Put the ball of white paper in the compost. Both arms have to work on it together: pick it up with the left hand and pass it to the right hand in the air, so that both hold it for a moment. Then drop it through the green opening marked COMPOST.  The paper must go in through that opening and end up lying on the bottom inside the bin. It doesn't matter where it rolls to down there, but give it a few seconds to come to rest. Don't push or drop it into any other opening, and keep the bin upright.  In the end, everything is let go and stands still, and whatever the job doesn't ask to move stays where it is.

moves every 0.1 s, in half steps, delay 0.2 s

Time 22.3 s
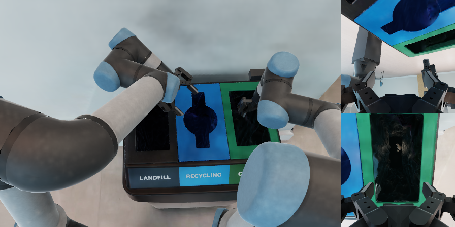C564 R572732362499600499600501505085 L514709359569557456553500585085

hold
hold
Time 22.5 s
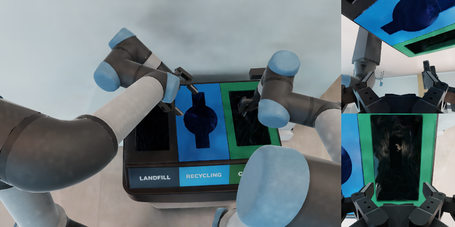C564 R572731362499600499600501505085 L514709359569557456553500585085

hold
hold
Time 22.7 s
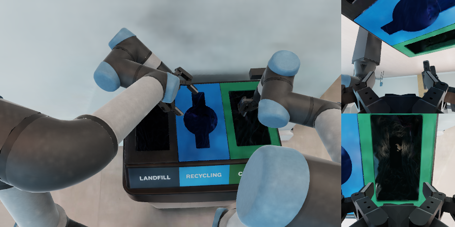C564 R572731362499600499600501505085 L514709359569557456553500585085

hold
hold
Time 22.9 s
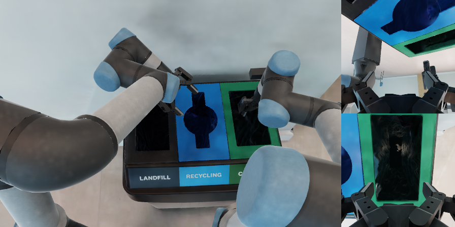C564 R572731362500600500600501505085 L514709359569557456553500585085

hold
hold
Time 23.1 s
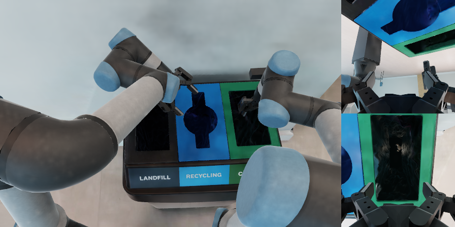C564 R572731362500600500600501505085 L514709359569557456553500585085

hold
hold
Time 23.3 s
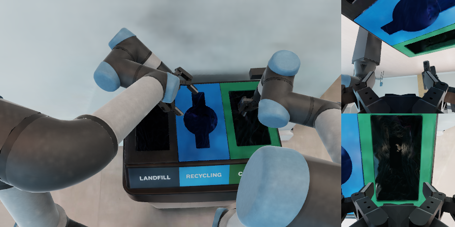C564 R572731362500600500600501505085 L514709359569557456553500585085

hold
hold
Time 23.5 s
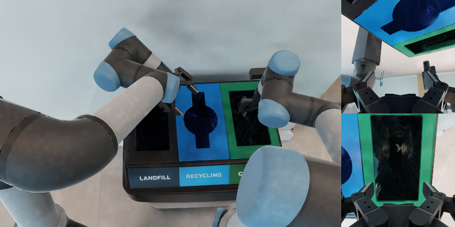C564 R572731362500600500600500505085 L514709359569557456553500585085

hold
hold
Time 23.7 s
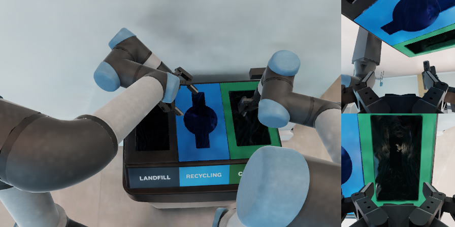C564 R572731362500600500600500505085 L514709359569557456553500585085

hold
hold
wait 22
done
